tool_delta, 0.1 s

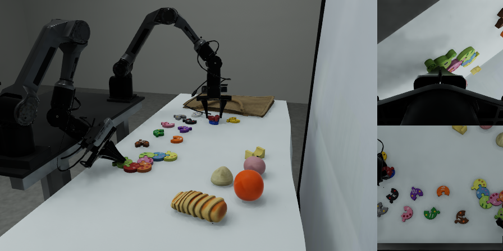R -208 435 898, 79 62 1, 42 -55 72, 0. L 104 425 1300, 1 99 -14, -100 1 -2, 50. Camera 459, 0 34 94, 100 0 0

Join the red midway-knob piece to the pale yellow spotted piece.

R503497501503502500500 L510509486497500514459
